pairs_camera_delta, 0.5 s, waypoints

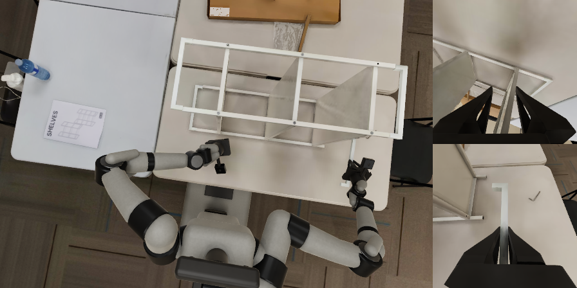R 626 85 1176, 14 -66 74, 98 19 -1, 14. L 28 0 1139, 26 -22 94, -96 9 28, 44. Camera 1309, 0 -9 -100

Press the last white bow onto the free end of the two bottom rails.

R: position x=+1 y=+1 z=+1 rotation rx=+0.1 ry=+0.0 rz=+0.2 grip=-14 | L: position x=-12 y=-20 z=+45 rotation rx=+17.5 ry=-9.2 rz=+4.8 grip=+1
